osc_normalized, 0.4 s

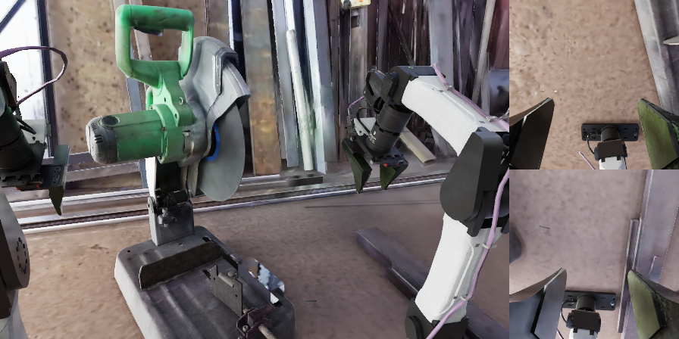R 272 -332 282, 42 3 -91, 4 -100 -2, 64. L 274 355 311, 49 1 -87, -1 -100 -1, 87. Camera -321 118 577, 90 -26 -35, -27 -96 1

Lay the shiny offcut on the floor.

[-0.074, 0.266, -0.116, 0.013, -0.024, 0.083, -0.45, 0.000, 0.000, 0.000, 0.000, 0.000, 0.000, -1.00]
